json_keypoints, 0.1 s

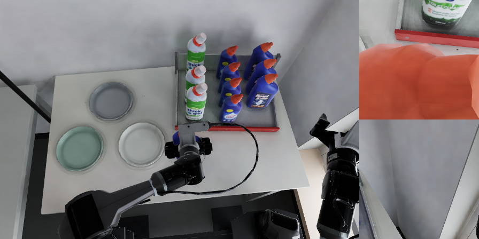R 229 -431 345, 76 -46 -46, -52 -86 0, 93. L 271 -33 164, 57 -2 -82, 3 -100 4, 89. Camera 18 12 974, 39 -3 -92, -8 -100 0
{"right": {"points": [137.7, -376.2, 401.0, 258.0, -382.5, 345.4, 199.6, -479.4, 345.2]}, "left": {"points": [202.1, -30.9, 262.3, 272.7, -87.6, 166.5, 269.4, 21.5, 161.7]}}

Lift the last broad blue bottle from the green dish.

{"right": {"points": [137.7, -376.2, 401.1, 258.1, -382.2, 345.6, 199.5, -479.6, 345.3]}, "left": {"points": [206.5, -29.5, 268.5, 284.2, -73.3, 177.8, 284.7, 11.5, 176.9]}}
